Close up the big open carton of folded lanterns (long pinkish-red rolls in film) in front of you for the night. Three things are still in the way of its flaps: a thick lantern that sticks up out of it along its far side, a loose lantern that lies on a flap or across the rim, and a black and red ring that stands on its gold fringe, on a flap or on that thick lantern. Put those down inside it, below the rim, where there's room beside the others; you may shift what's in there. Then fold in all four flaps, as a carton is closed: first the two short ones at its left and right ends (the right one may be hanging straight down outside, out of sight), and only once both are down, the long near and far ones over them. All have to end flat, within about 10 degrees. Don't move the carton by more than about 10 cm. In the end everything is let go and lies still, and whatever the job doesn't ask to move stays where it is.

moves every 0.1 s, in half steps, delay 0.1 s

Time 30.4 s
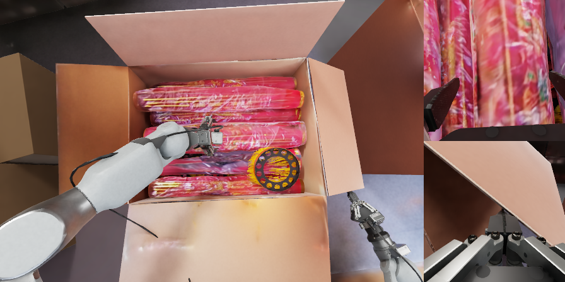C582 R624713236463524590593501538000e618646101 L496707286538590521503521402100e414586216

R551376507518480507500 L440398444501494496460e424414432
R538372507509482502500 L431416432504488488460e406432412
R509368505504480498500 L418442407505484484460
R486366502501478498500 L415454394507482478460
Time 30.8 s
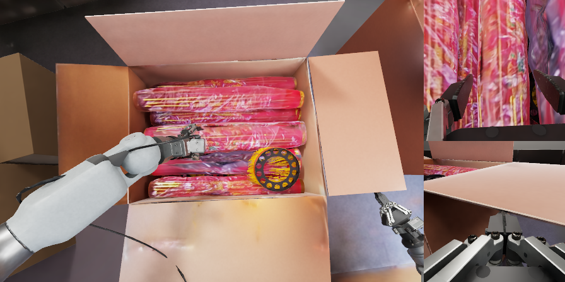C582 R632685237448514584585500552000e626639106 L481685274543586528513525404060e394573196

R458372498501476498500 L419460384507480478460
R441376497503476500500 L420458385506480477460
R417392498503476500500 L423454388507480475467
R403404500501476498500e516450492 L424456391508478473481e423636250
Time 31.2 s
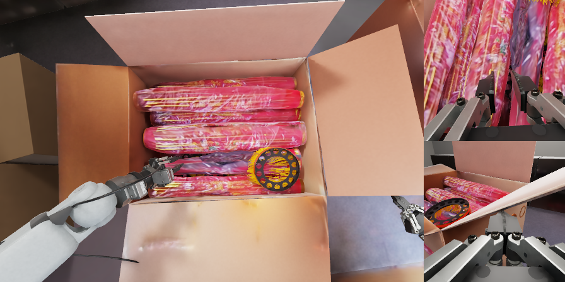C582 R622662237436514575576500565000e631629105 L462675254551576541531528409006e373585159

R383422502500476500500e518450497 L427458393508478473495e480748213
R373438506498478499500 L433454401510480472500
R364462504497486498500 L413458413512474472500e611720248
R361472504495492493500 L392472417512472472500e632628286
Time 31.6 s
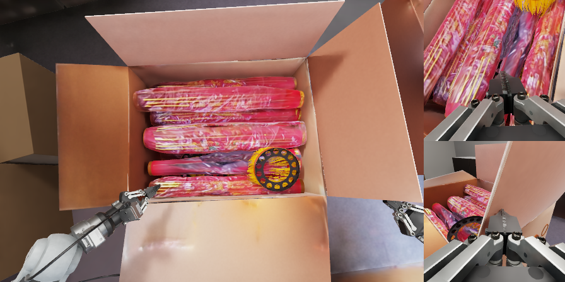C582 R603650238428515567568500573000e633622104 L449669237556565551545527415000e371617116

R355490499493494492500e501470486 L382500424510474475500
R353502498492496491500e510462497 L374518433507474478500
R355530489489494488500 L370528435507474478500
R360542486487494487500 L372528436507476478500
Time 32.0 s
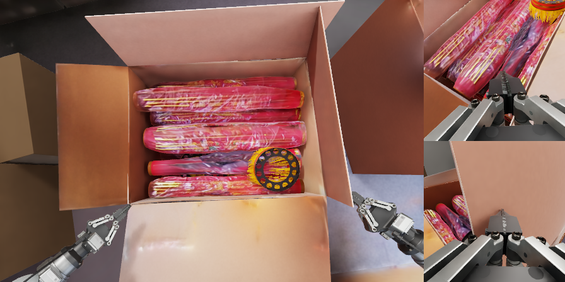C582 R577649240428522566568499574000e633617103 L427667222557550566563525426000e395634084

R373562483486496489500 L369532437506474477500
R381576477486496489500e528458548 L369532437507474475500
R403586477487496490500e531454563 L376546447507476475500e527508486
R419588476487496490500 L382558462507476475500e507510501
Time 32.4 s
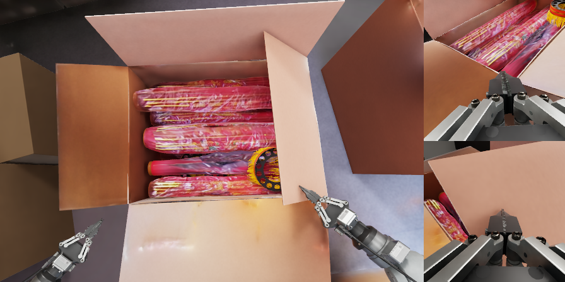C582 R555661239431534564567499574000e637611110 L402672210553535578578518439000e407638075

R444586481489498491500 L400584481506476477500
R454578481491496493500 L409600499507478475500
R470570486491498493500 L423606510507480475500
R479564491492498494500 L428608517506480477500e478548559
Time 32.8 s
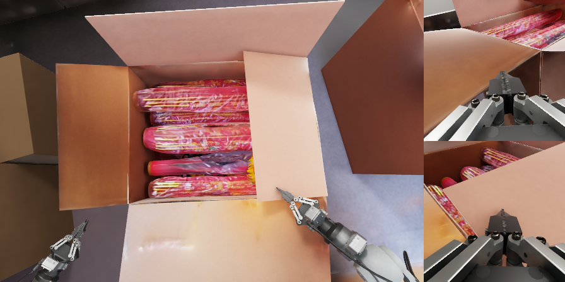C582 R544677237432542560566499575000e643604127 L380689208543520588589506455000e407645081

R486552492494500495500e508468573 L452578515505486484500e478526544
R492548491494500495500 L471558508500492490500
R495530491 L488528503499496494500
R499514494 L499512502
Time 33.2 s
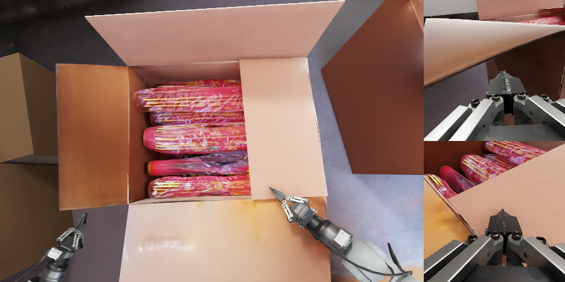C582 R541684237433545559566499575000e644599138 L373700210537514592593500462000e405650087

R501506496 L503502500
R501506496 L504502498
R501506496 L504502498
R501506496 L504504498
R500504497 L503502500
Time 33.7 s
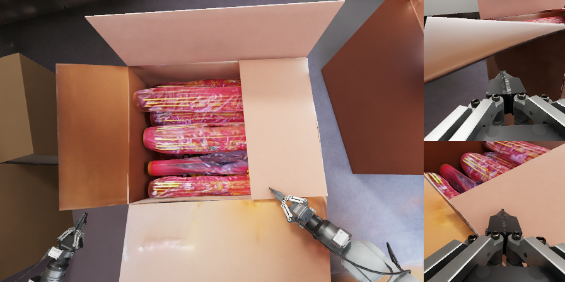C582 R541685236433546559566500575000e644599138 L373700210537514592593500462000e405651088

hold
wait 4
R500478500500504500500 L511504519
R500456500500506500500 L519508538
R495416529502512501500 L530508565
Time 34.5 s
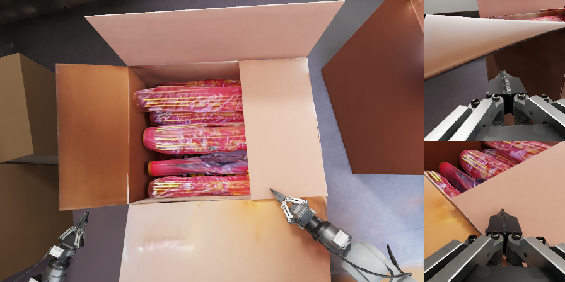C582 R542685235435548559567501574000e644600136 L374702212537515592593499462000e405652089

R495396557502518501500 L536508580
R490398597504518501500 L529474559
R489418619503518500500 L516444531e480474489
R491430631502518497500 L505410507503510502500e462448480
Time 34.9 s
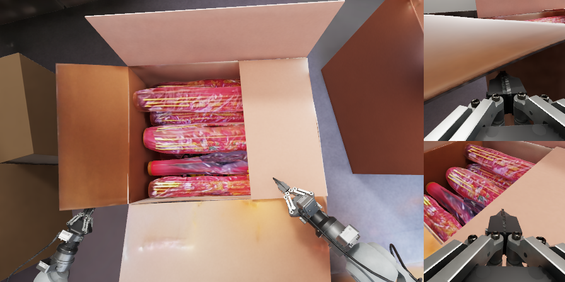C582 R541669248443548566576503564000e643600137 L379700224537514592593499462000e403653092

R494432633502520497500 L507388501503518502500
R494430633502520497500e479460613 L522368502503524502500
R495428634502520497500e472472603 L534364502503524502500
R494430633501520498500 L555368505505524504500
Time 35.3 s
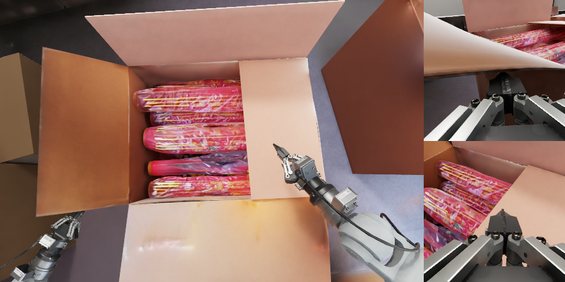C582 R539655277455550574586502551000e639588164 L383677223551515585586498449000e395641089

R494430633501520498500 L571376508505524504500e469442491
R497430636501520498500 L592392512504524501500e472448493
R498426637504520498500e449480587 L607406516503524502500
R500424638504522498500e446488584 L622426518500516503500
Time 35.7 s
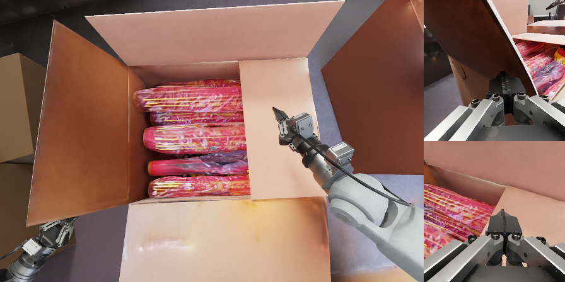C582 R538645299465552578592501540000e631582182 L396659225561515578579499438000e391633087

R497430636500522500500 L630438519498510506500
R497430636500522500500 L640460514497506508500
R503426638500522500500 L642474514495504509500
R503426638500522500500e416494576 L645498511491504508500
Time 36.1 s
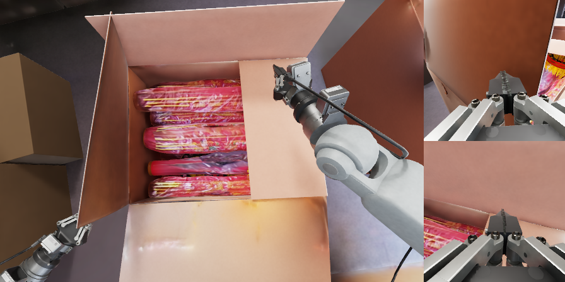C582 R536632328478554581597501525000e615579201 L423650230563521575577500436000e390629085

R506424637503524500500e407500575 L646514506490506510500
R503434628502524501500 L640538501488506511500
R504438621500522500500 L632552498487506510500e465482534
R509450589502516501500 L613560496488506508500e462484541
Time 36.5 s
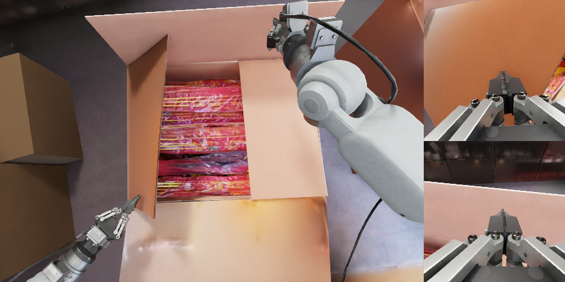C582 R534620352491555583599499511000e598577213 L447658233561533572577501436000e387628088

R511464560502512501500 L595564494489506507500
R513486528499506502500 L572566493491504505500
R504490511 L558564495491504505500
R506494505 L544558496492502504500
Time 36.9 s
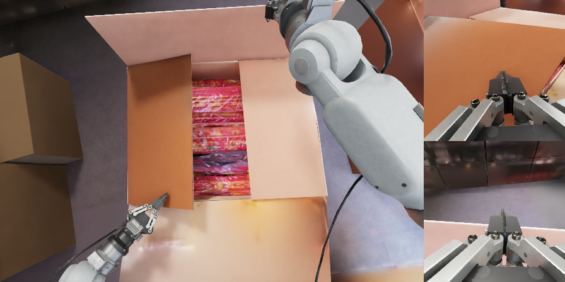C582 R535617360495555583600499507000e588576218 L460669232560540569575501434000e382626096

R503494502 L534552496495502503500
R499494502e497484498 L524546496495500503500
R499496502e495482496 L518538499
R502492501 L511522499e491500518
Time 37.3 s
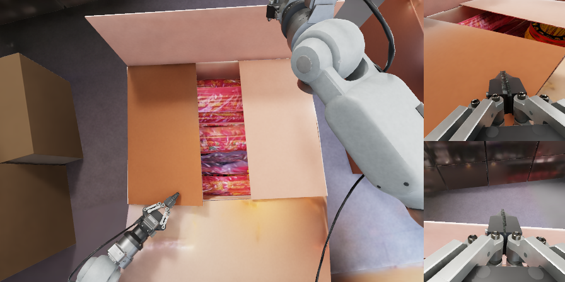C582 R535616360494555583600500507000e588575218 L467679232559544567575500434000e379628102

R502496501 L503510500e493494512
hold
hold
hold
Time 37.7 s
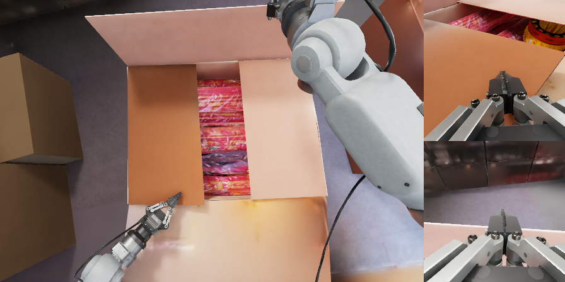C582 R536616360495555584600500506000e588574218 L467680232559544567575500434000e378628104

hold
hold
hold
hold
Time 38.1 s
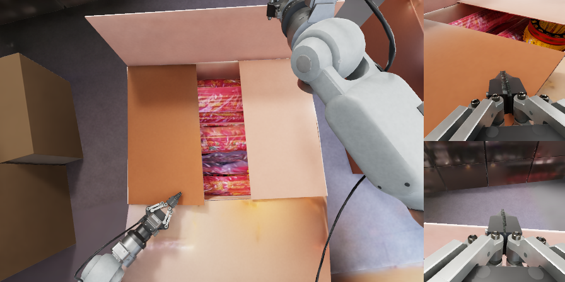C582 R536616360495555584600500506000e587574218 L467680232559544567575500434000e378627103

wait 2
R500514516 L487490484
R500526528 L475480470501500498500
R502550545501502498500 L451456443507500495500
R505560555 L431440422511500493500
R506558518 L410454411509498495500
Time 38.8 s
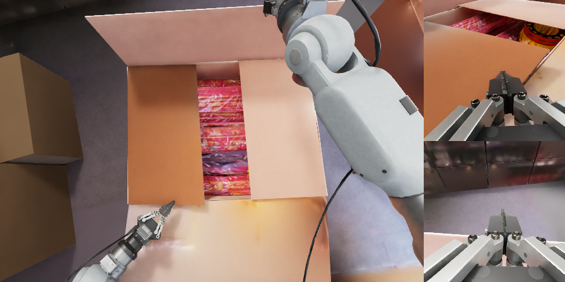C582 R534621367494554584600500507000e583577220 L461675223561541567574499433000e383621091

R515544478496502499500 L400466410509498495500
R510528433490500500500 L389486412508496496500
R498518406486500499500 L386496412508496496500
R494532383481498498500 L387500410507496495500
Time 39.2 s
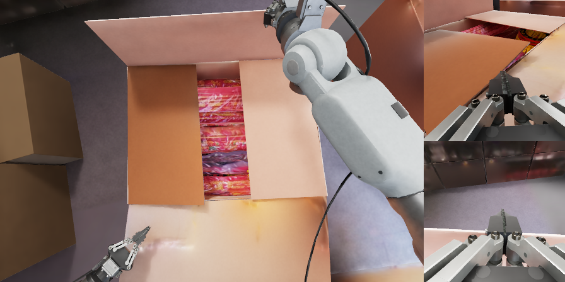C582 R537628361496557582600500505000e587579219 L443669205564533570574499433000e400610070

R490542372478496498500 L385502411508496496500
R489556369478494498500 L385502411509498495500
R490562372478496498500 L385502411508498493500e516490490
R491574380478496498500 L405518420508496496500
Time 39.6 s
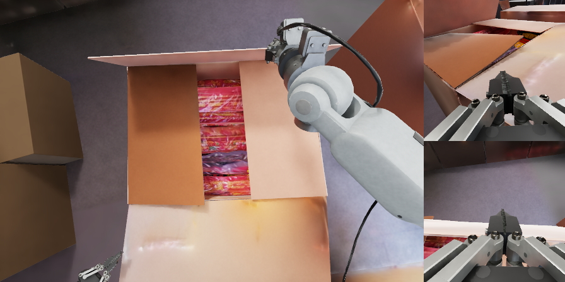C582 R538636337497568574600500505000e600576212 L422668186566524571574499433000e407605064

R490582387478496498500 L428534427508496496500
R498596396478498498500 L476564450508498493500
R499606402478498498500e529536490 L509588469508498493500
R500614416483498499500e526548493 L528572484507500495500
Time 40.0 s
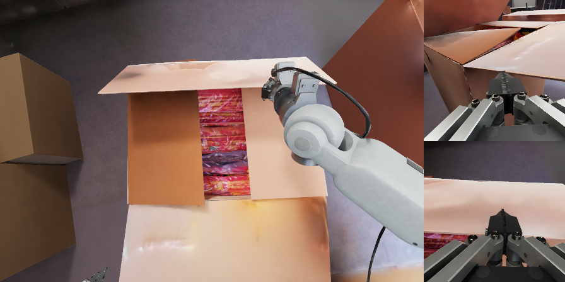C582 R538655314497579562600500505000e608579207 L412680172565517574575500434000e409611063

R497614426490498500500 L522548492504500495500e523556500
R498604442 L510518500e522538497
R499596453 L502504504
R501580467 L499496504
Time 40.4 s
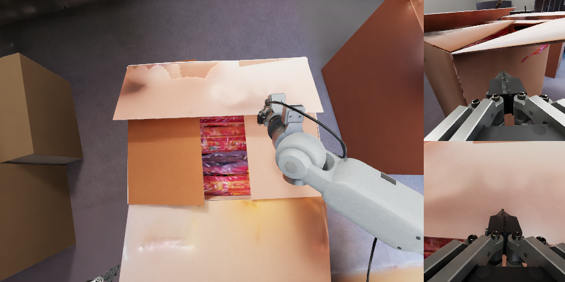C582 R537672304497581559600500506000e612587206 L415686171566515574575499434000e412619064

R502570476e506542499 L500496503
R502556481e504538501 L500496503
R500546484 L500496503e512512497
R499522492 Le512510497
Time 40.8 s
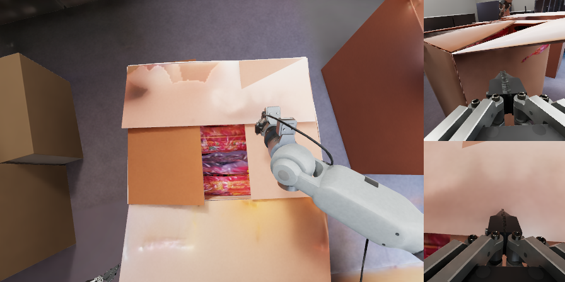C582 R538685300497581559600500506000e613593206 L415686171566515574575499433000e412620064

R499510494 L500496503
hold
hold
hold
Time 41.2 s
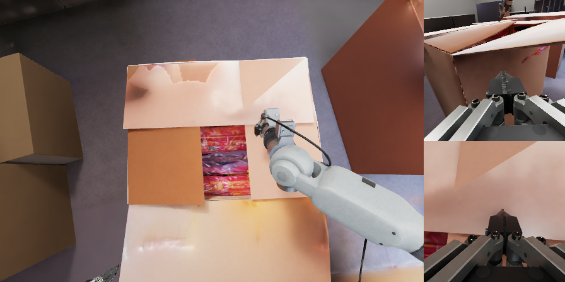C582 R538686299497581558600500506000e613594206 L415686171566515574575500434000e413621064

hold
R503478500 L516504515
R504454501504500501500 L529506531
R512404504512500502500 L549504551503498500500
R519376502514500501500 L560506563
R542368498517500501540e556482440 L546472552
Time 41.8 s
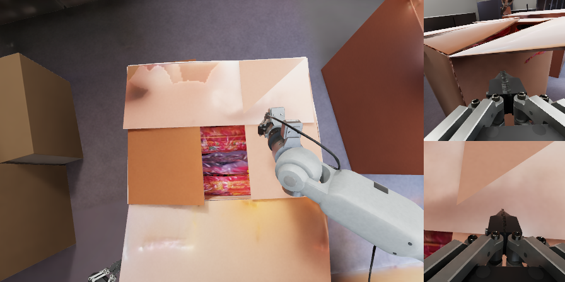C582 R541672299497578562600500506000e618591200 L422688180564516575576501435000e414622064

R563380491517500501540e565494424 L521438535
R589400484516500502540 L501410531
R598404483516498502540 L497392536e488456493
R603412483516500502540 L498384557
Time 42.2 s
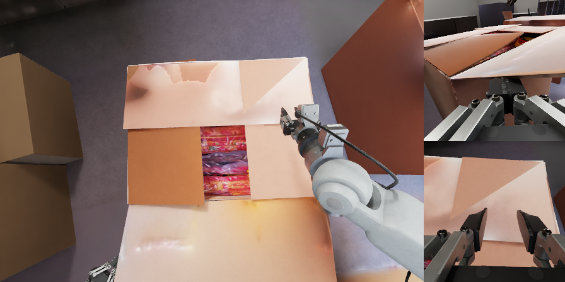C582 R555653297496572570600500506045e629589187 L424675186565515575576499435000e413620063

R595414484516500502540 L498390573
R566438488512500502533 L504402595
R542456492507500501520 L509418604
R514480496503500500509 L512436617500502503500
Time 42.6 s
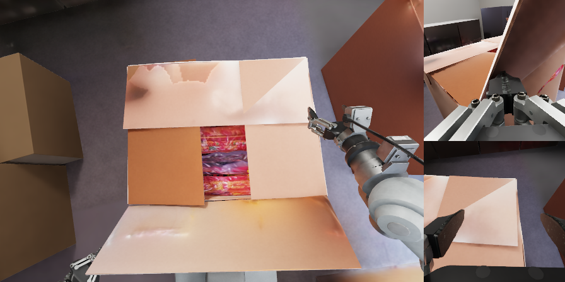C582 R572639294495565576600500507097e638590169 L424654205564515575576499435000e403616069

R507488501 L511450624498502506500
R499494502 L510470628495504506500e397504600
R499494502 L508486631494502508500
R499494502 L500516628490502510500
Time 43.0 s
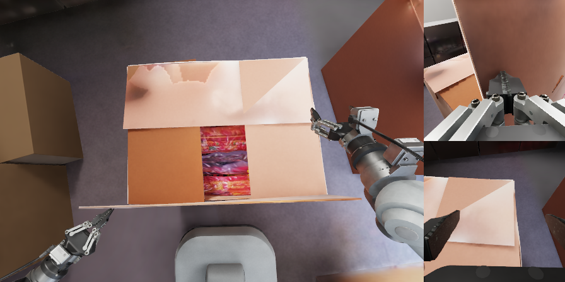C582 R573638294495565576600500506099e639590168 L425648227564520574576500435000e388617083

R499496502 L497532626487502513500
L491556618487500513500
L490570609487500513500
Re500486497 L487584587486500512500
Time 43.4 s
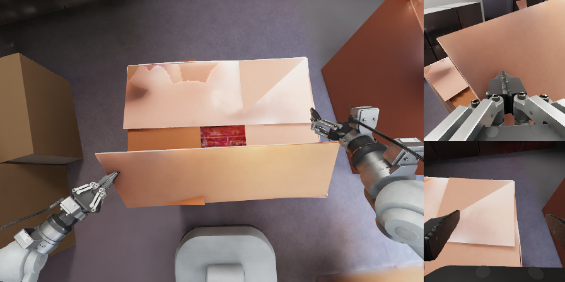C582 R573638294495565576600500506099e639589168 L425656255563532571575501434000e370609113

Re500484497 L488584572487500510500
L489586552488498508500
L489582540490498510500
L488576524488500508500
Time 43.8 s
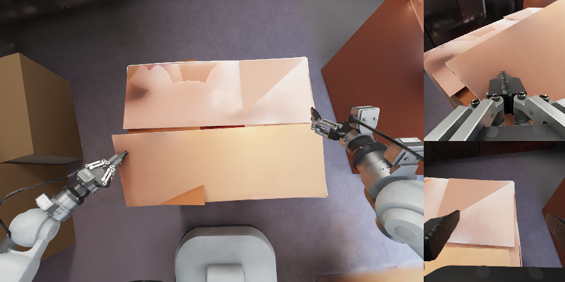C582 R573638294495564576600500506099e639588168 L424670267560539569575501434000e365598136

L491570518489500507500
L492558514493498505500
L493552509493500505500
L493532502e505484535
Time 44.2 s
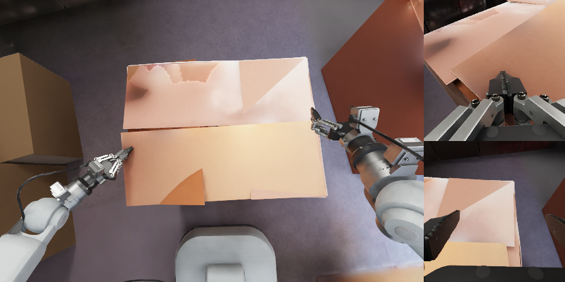C582 R573638294495565576600500506099e639588168 L424679271559544568575500434000e365592148

Re500490497 L493516499
Re500490497 L494508498
L496504502
L497502500
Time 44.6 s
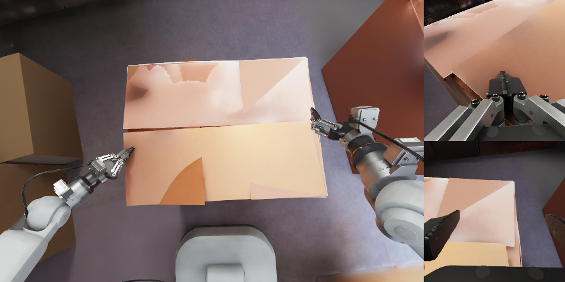C582 R573638294495565576600500506099e638587168 L423682271559545567575500434000e366590151

L497502500
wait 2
L492484494
L486466489
L475424477503500500540
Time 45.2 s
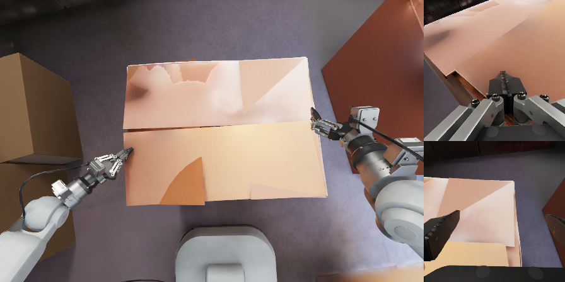C582 R573638294495565576600500506099e638587168 L421681270558547566575500434000e366593147

L469390468503500500540
L467370474507498495540
L470370476508498496540
L477408481507500498540
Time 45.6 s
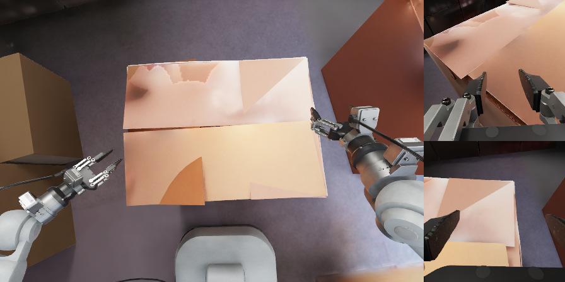C582 R573638294495565576600500506099e638587168 L415664262558548566575499434045e366606125

L486436489506500499540
L494472495503500500534
L500486500503500500521
L503496500500500500510
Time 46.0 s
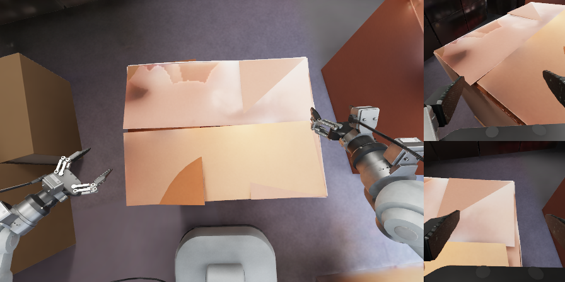C582 R573638294495565576600500506099e638587168 L412654260558546567575500434098e368612119

L504498498
L503496500
hold
hold
